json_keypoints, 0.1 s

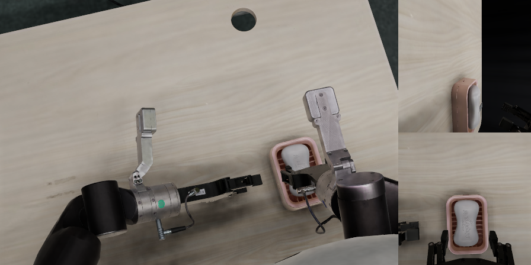R 269 -164 110, 37 -1 -93, -3 -100 0, 61. L 274 -58 57, 0 -93 -38, 0 -38 93, 54. Camera 155 54 1092, 22 -5 -98, -24 -97 0
{"right": {"points": [224.1, -162.4, 221.3, 270.3, -123.3, 110.0, 267.8, -204.5, 110.1]}, "left": {"points": [273.9, 53.5, 102.5, 274.0, -71.6, 91.5, 273.8, -43.8, 23.0]}}

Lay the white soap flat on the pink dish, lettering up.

{"right": {"points": [224.6, -162.9, 222.1, 270.7, -122.9, 111.0, 268.6, -204.9, 110.8]}, "left": {"points": [274.1, 53.2, 102.8, 274.1, -72.0, 92.1, 274.0, -43.8, 23.0]}}
